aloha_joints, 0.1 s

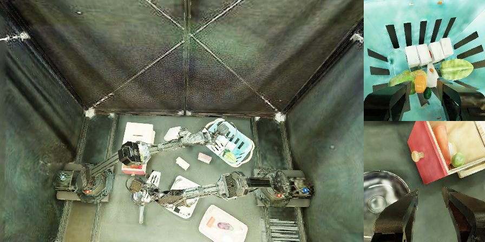R joints 10 51 -40 -46 57 42, 12 195 105, 52 52 -68, 85 -36 38, 34. L joints 18 51 -48 1 55 -22, 204 -181 105, 18 -49 -86, -80 -58 16, 38. Camera -210 6 1259, 43 1 -90, 3 -100 0
[0.312, 0.895, -0.837, 0.024, 0.962, -0.383, 0.61, 0.168, 0.887, -0.702, -0.810, 0.994, 0.737, 0.54]

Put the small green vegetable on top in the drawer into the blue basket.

[0.313, 0.892, -0.841, 0.018, 0.964, -0.382, 0.63, 0.168, 0.887, -0.702, -0.810, 0.994, 0.737, 0.54]
